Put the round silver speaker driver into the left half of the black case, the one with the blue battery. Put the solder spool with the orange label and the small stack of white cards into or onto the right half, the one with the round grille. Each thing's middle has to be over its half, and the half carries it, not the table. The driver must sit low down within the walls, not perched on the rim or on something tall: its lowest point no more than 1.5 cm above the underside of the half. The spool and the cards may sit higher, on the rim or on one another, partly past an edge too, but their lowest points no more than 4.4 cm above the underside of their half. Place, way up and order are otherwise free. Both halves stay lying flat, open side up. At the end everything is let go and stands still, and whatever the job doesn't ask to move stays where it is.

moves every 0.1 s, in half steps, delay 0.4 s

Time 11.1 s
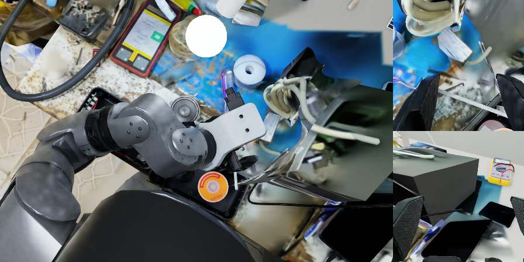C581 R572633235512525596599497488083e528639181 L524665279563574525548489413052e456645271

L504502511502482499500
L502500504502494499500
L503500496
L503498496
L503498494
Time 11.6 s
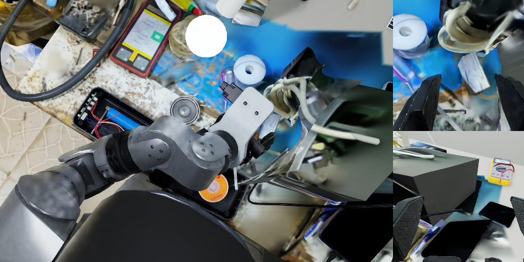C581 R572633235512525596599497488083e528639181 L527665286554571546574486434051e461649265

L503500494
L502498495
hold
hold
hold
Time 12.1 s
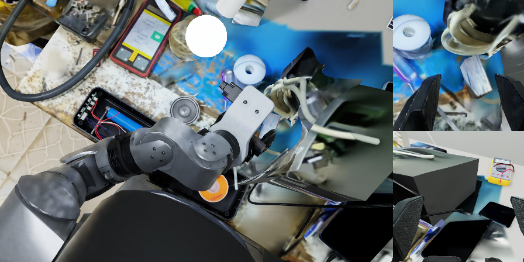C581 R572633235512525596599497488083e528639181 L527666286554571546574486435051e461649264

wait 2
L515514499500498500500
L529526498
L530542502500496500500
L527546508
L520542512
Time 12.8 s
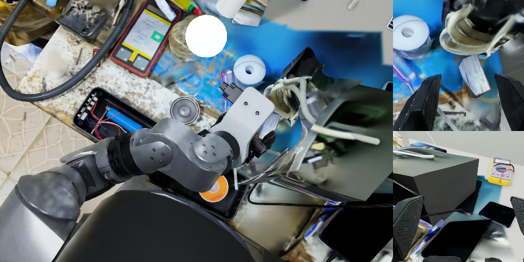C581 R572633235512525596599497488083e528639181 L528665286555570546574486434051e462649264

L513538511
L508520510
L504508507
L500502504
hold
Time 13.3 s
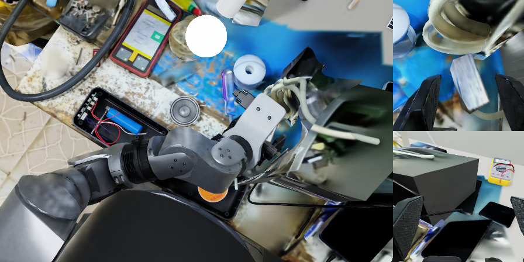C581 R572633235512525596599497488083e528639181 L533675286554571546575485435051e464650263

L500500504
L500500504
hold
hold
hold
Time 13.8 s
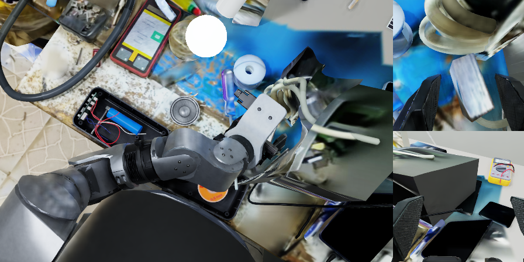C581 R572633235512525596599497488083e528639181 L533676286554571546575485435051e464650263

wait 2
L500498500500498500462
L500500500500498500462
L500500500500500500475
L501500497498500501492
L501500497498500501492
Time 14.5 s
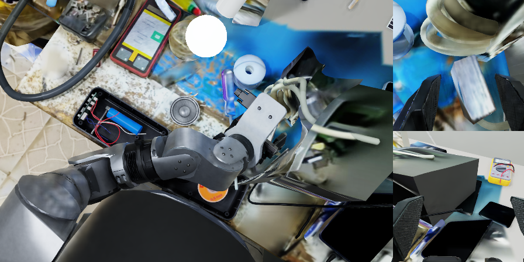C581 R572633235512525596599497488083e528639181 L533676287554570547575486435039e464650263

L501500497498500501492
L493480499
L487462501
L475432496500508500490
L464418492502516499490
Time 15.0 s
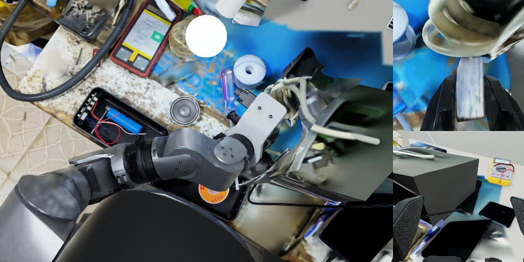C581 R572633235512525596599497488083e528639181 L533676287553570548576487436022e464649263

L453434473504542503490
L450460454505564502490
L449482441507578505490
L455488434505582502490e435470536
L455494434505584502490
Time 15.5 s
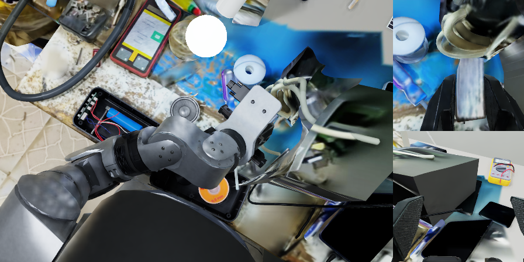C581 R572633235512525596599497488083e528639181 L528664286557571543569487429022e460648266

L453494439507582501490
L448498446510578501490
L447498449512578500490e426428531
L451498452511572499490e429420528
L459496450509570495490
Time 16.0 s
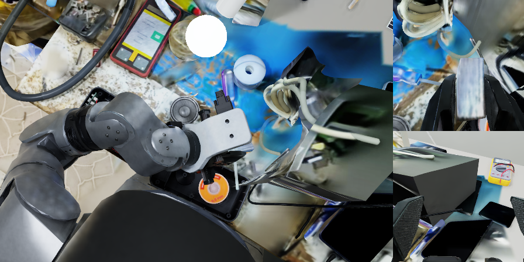C581 R572633235512525596599497488083e528639181 L517662272571571505515492401022e447640274

L475494459505554493490
L481496474505538493490
L493496488504520495490
L497498499504508498490
hold
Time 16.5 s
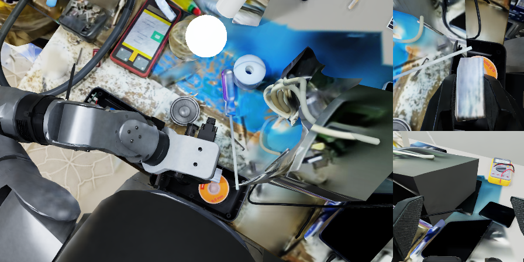C581 R572633235512525596599497488083e528639181 L506662262564572473464498407022e434628279

L499500507
L502498508
L502498508
L500500509
L498500505
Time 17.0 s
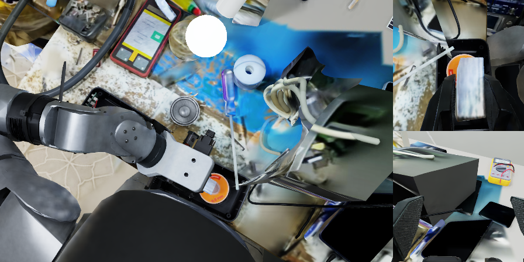C581 R572633235512525596599497488083e528639181 L504662259563571468455499411022e433625280

hold
hold
hold
hold
L515504490
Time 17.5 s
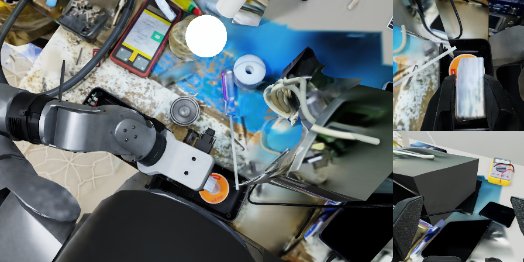C581 R572633235512525596599497488083e528639181 L505661260563571469456500410022e433626280

L529506482
L532514480
L522522481
L510526490
L504522495
L501518502
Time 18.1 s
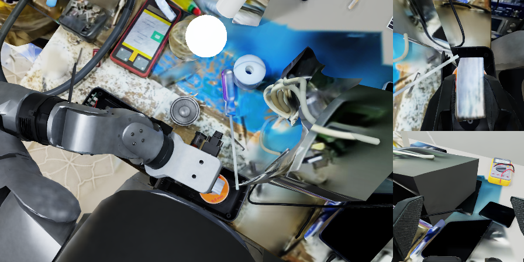C581 R572633235512525596599497488083e528639181 L509661258564570469455501411022e436629281

L502514499
L501508497
L500504500e498492505
L497504499e498492505
L497504499
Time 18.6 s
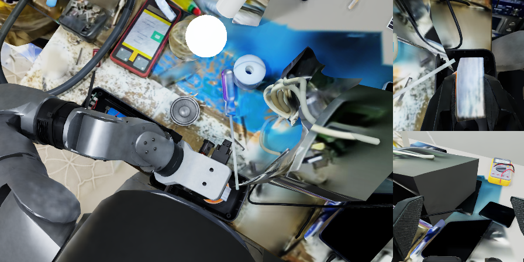C581 R572633235512525596599497488083e528639181 L510666257563571469456500410022e439631281

L497504499
L497504499
L497504499
L497504499
L497504499498500501514
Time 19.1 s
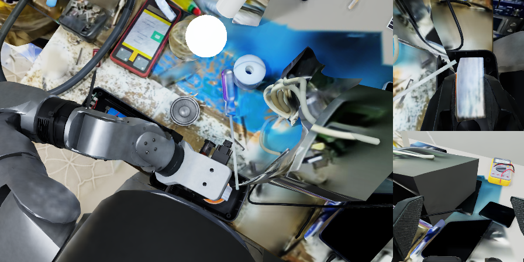C581 R572633235512525596599497488083e528639181 L511666257564571469455501411022e439631281

L497504499498500501514
L499502498500500500510
L504494498
L504496498
L502496499
L503478501
L502458499
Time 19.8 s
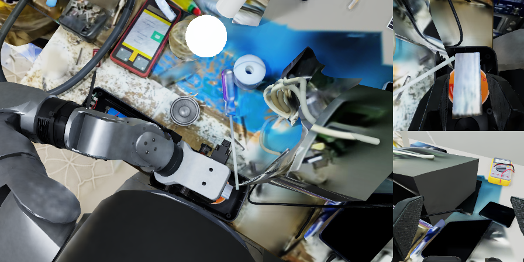C581 R572633235512525596599497488083e528639181 L510667257563571469456500410034e439631281

L489442522501484506500
L475434541503468510500
L455468572502448517500
L443504588503438521500e449464489
L438532603502428524512e438458482
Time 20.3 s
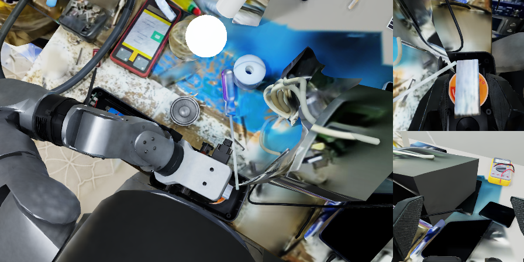C581 R572633235512525596599497488083e528639181 L511661258564571471458501409034e439629282

L443536604501424522512
L452534595496430518518
L453532594496434518512
L462524573498450513518
L472518552497464511512
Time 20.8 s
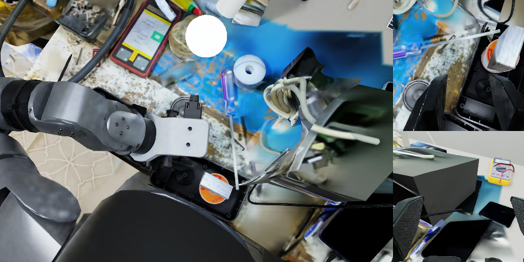C581 R572633235512525596599497488083e528639181 L499661276558581502502501400045e433625281

L482508530498480505507
L490504515499490503500
L494502506
L497500506
L498498508
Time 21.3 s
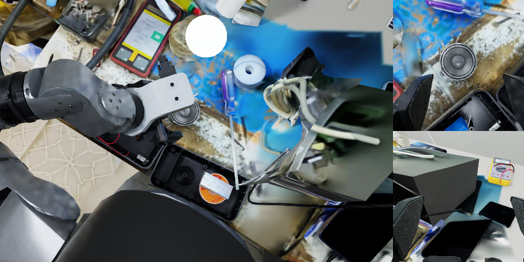C581 R572633235512525596599497488083e528639181 L492666290547587518535500406068e430623278

L497498506
L497500506
L498500505
hold
hold
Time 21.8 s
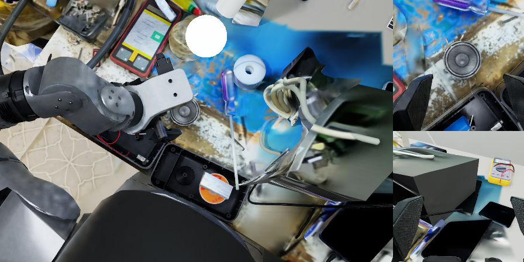C581 R572633235512525596599497488083e528639181 L492666290546587518536500407068e429623278

hold
hold
L508514502
L515528506
L521546509
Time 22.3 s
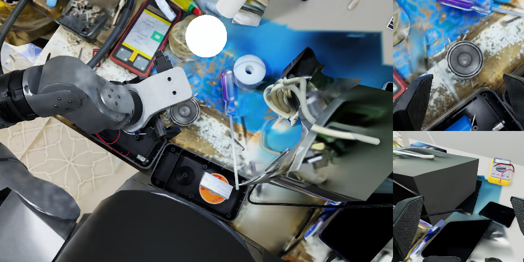C581 R572633235512525596599497488083e528639181 L491667290546587518537500407068e430624278

L520556512
L517552511
L514542508
L509522504
L507510501
L504502498
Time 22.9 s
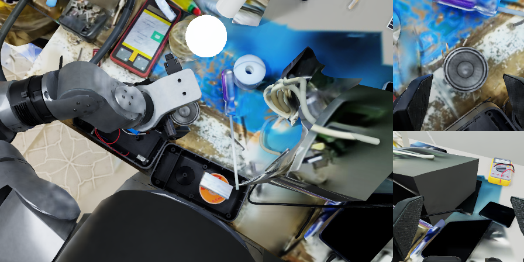C581 R572633235512525596599497488083e528639181 L495675292546587518537500407068e433629278

L505500497
L505498497
L504500495
L503500496
L504500498
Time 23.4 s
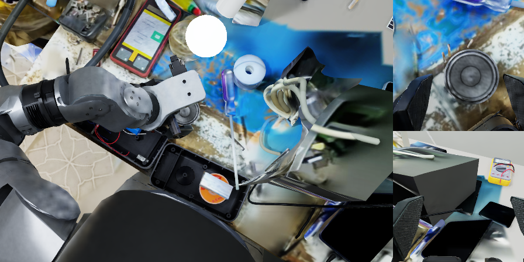C581 R572633235512525596599497488083e528639181 L496678293545587519537501407068e434631278

hold
hold
hold
hold
L500498500500500500475
L500498500500500500475
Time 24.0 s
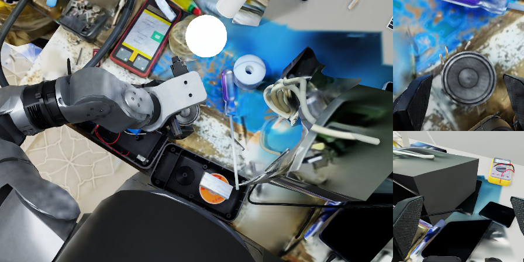C581 R572633235512525596599497488083e528639181 L497678292546587518537500407068e435631278

L500500500500500500485
L500500500500500500493
L500500500500500500493
L500500500500500500493
L500480500
L497460499
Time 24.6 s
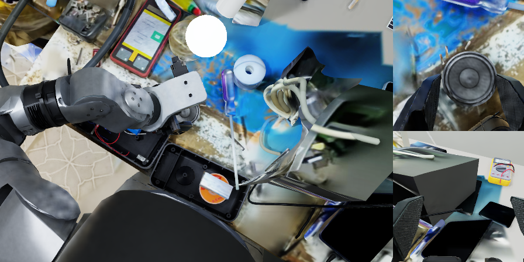C581 R572633235512525596599497488083e528639181 L496678292546587519537501407051e434630278

L483438486497522499490
L467428477497544499490
L450440468500564500490
L451456465501572497490
L449476466503578496490
L453484464503582494490
L455496468503578494490
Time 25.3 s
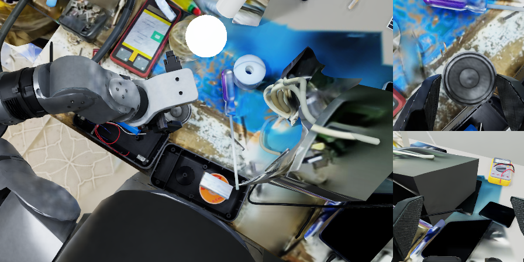C581 R572633235512525596599497488083e528639181 L491667289548588507517499401051e429620278

L456502474503572494490
L468504483504554495490
L473508488504538498490
L484506495502520499490
L488506500501508502490
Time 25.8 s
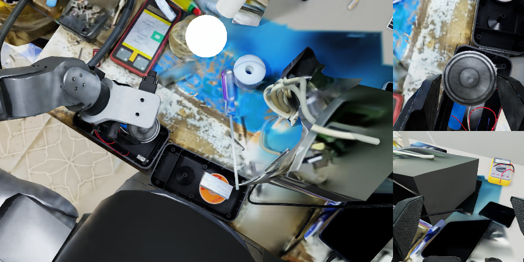C581 R572633235512525596599497488083e528639181 L479665281547586480463499407051e421604274

L492504502
L493504499
L494504501
L494504501
L494502501
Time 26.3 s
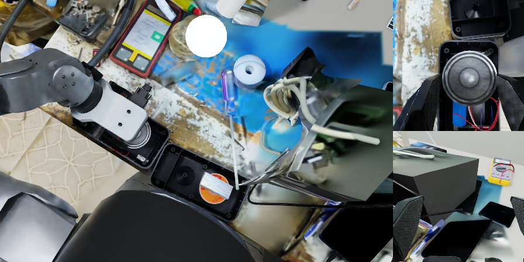C581 R572633235512525596599497488083e528639181 L476665280544586474448501415051e421602273

L496502500
hold
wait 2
L511510494
L520522487
L519536485
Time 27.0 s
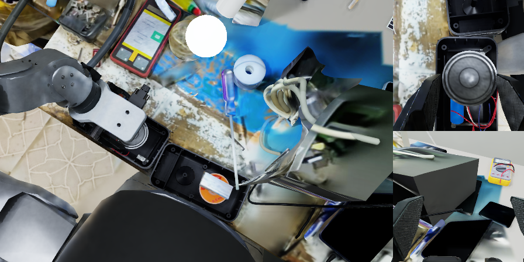C581 R572633235512525596599497488083e528639181 L475666280543586474448500415051e421603273

L509544488
L502540495
L499532498
L497520499
L500514500
L500508500
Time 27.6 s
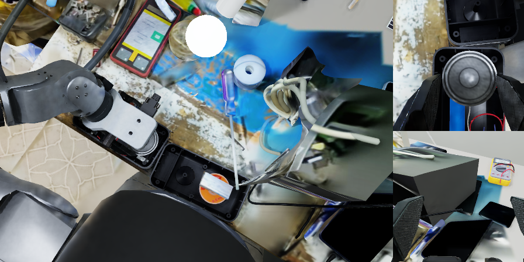C581 R572633235512525596599497488083e528639181 L479672277544586474448501414051e421611273

L499504498
hold
hold
L499502498498500501514
L499502498498500501506
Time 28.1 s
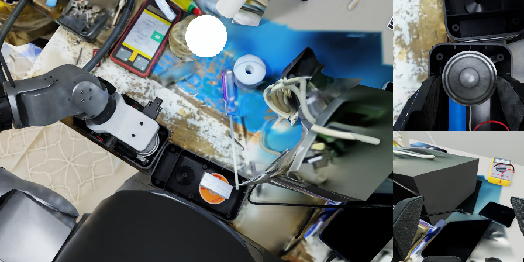C581 R572633235512525596599497488083e528639181 L479675278544586474448501415051e422614273

hold
hold
hold
hold
hold
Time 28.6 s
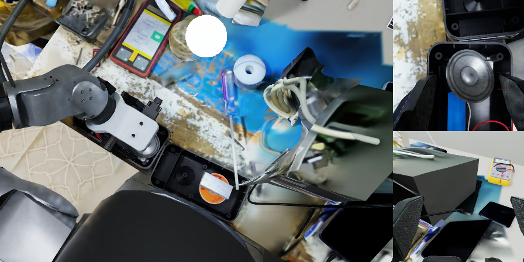C581 R572633235512525596599497488083e528639181 L479676277543586474448500414057e422613273

L502476499
L502456499
L491422505
L483404511
L484412513
L502426512499502489500
L512458509499498487500
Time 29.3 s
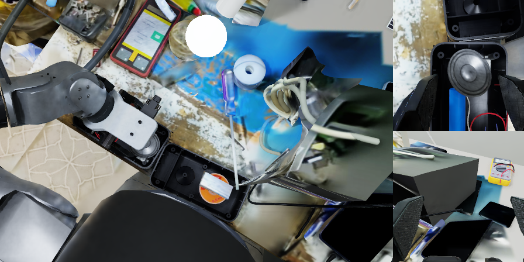C581 R572633235512525596599497488083e528639181 L477670278541587474448500415057e422606273

L507482505498496492500
L505496502497496495500
L500498504
L500498504
L500500504
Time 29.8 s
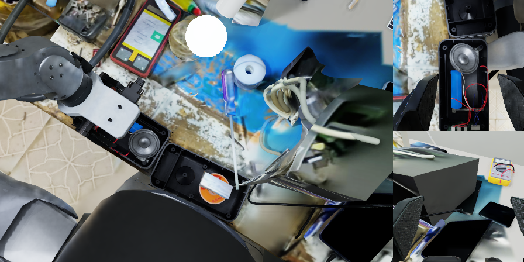C581 R572633235512525596599497488083e528639181 L474657279542587473446500416057e427586273

L500500504
hold
hold
hold
hold
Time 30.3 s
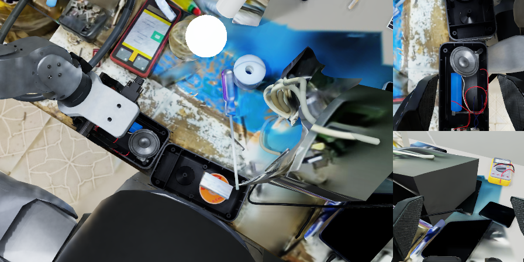C581 R572633235512525596599497488083e528639181 L474657280543586473447500415057e427586273

hold
hold
hold
hold
hold
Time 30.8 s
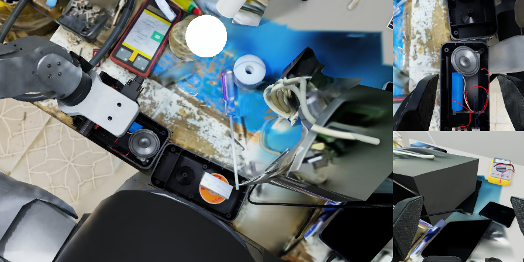C581 R572633235512525596599497488083e528639181 L475657280543586474447500415057e427586273

hold
hold
hold
hold
hold
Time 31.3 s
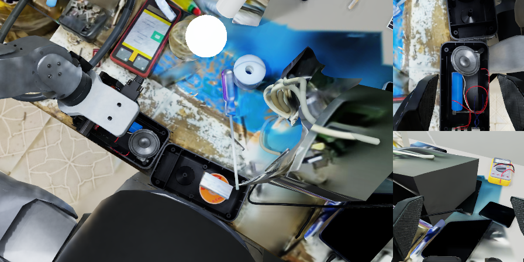C581 R572633235512525596599497488083e528639181 L474657280543586474447500415057e427586273

done
